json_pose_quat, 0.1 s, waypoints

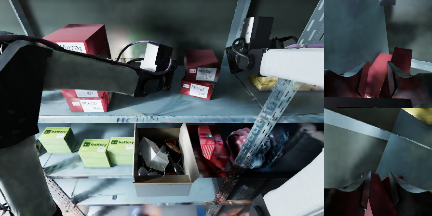R 486 -281 107, 89 -37 -27, -39 -33 -86, 39. L 458 -42 48, 94 -9 -34, 32 -19 93, 38. Camera -94 -2 338, 78 -2 -63, -2 -100 1
{"right": {"position": [0.486, -0.281, 0.107], "rotation": [0.210, -0.585, 0.541, -0.567], "gripper": 0.039}, "left": {"position": [0.458, -0.042, 0.048], "rotation": [0.394, 0.647, 0.501, 0.417], "gripper": 0.038}}

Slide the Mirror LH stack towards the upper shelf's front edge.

{"right": {"position": [0.486, -0.283, 0.074], "rotation": [0.281, -0.530, 0.592, -0.538]}, "left": {"position": [0.510, -0.066, 0.063], "rotation": [0.454, 0.625, 0.484, 0.411], "gripper": 0.039}}
